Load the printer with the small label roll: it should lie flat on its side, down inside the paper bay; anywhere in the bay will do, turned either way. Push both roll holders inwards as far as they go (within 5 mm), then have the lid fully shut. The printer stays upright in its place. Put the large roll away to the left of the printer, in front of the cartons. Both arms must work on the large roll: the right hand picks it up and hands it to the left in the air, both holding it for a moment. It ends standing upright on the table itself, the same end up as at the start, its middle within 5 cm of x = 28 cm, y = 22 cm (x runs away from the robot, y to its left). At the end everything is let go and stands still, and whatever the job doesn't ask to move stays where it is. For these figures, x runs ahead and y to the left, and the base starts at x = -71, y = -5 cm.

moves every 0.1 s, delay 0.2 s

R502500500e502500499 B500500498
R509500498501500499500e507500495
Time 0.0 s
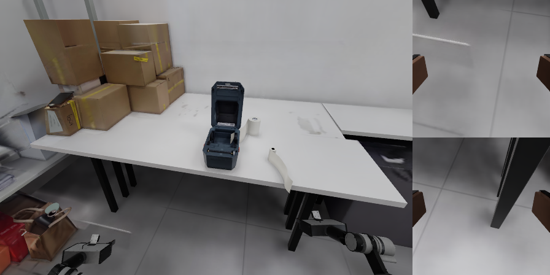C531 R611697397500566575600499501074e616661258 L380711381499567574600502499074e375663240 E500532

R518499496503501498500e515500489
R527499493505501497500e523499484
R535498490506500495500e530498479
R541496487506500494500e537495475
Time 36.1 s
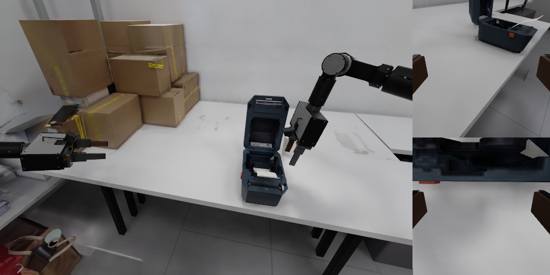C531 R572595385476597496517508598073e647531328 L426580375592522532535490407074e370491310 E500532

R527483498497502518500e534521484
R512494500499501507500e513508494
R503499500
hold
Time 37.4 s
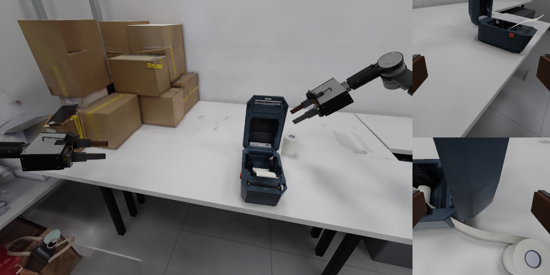C531 R580574419428567520524497597073e658546327 L426580375592522532535490407074e370491310 E500532

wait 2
R494501501
R489501502
R489500502
R489500502
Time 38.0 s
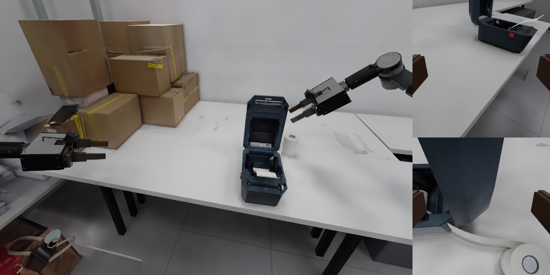C531 R579574420428566521525497597073e657547328 L426580375592522532535490407074e370491310 E500532

R487500502501500499500
R489500502
R489500502
R487500502
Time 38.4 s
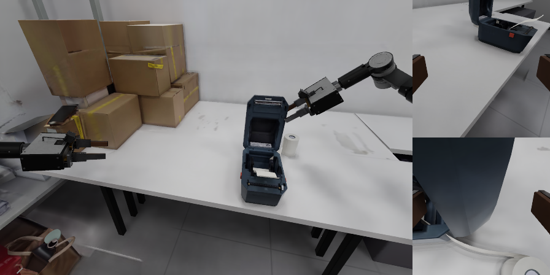C531 R574574421429567522525496597073e654546329 L426580375592522532535490407074e370491310 E500532

R490500501
R492500497502499500500
R491499493504500499500
R494500490505500499500
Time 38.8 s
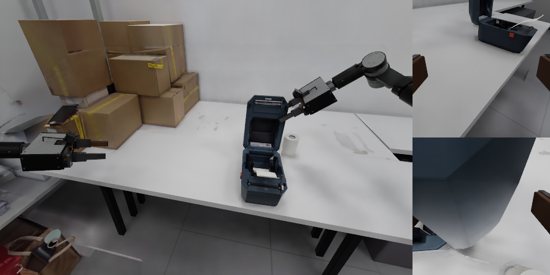C531 R570574421429567522525496597073e652546330 L426580375592522532535490407074e370491310 E500532

R497499487505500499500
R499500489504500499500
R499500490504500499500
R499501488504500499500
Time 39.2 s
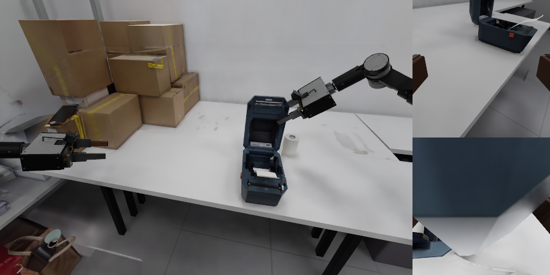C531 R567574417430566527525488596073e659547327 L426580375592522532535490407074e370491310 E500532

R499501489504500499500
R499501489504500499500
R499502487505500499500
R499502490504500499500
